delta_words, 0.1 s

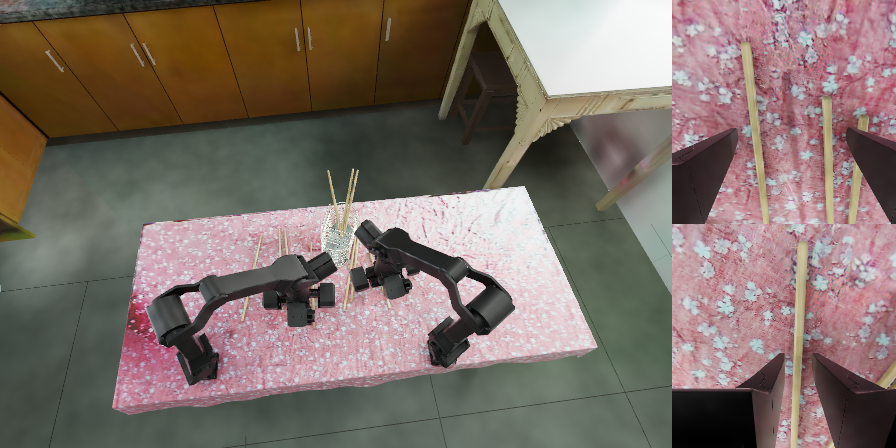R 127 961 333, 1 100 -1, -96 1 -29, 20. L -100 960 266, 1 100 -1, -100 1 -3, 81. Camera 989, 0 88 47, 100 1 0

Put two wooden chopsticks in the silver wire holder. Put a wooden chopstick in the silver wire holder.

R left 2 down 10 away 2 tipaway 0 open 2 L down 11 near 1 tipaway 0 close 1
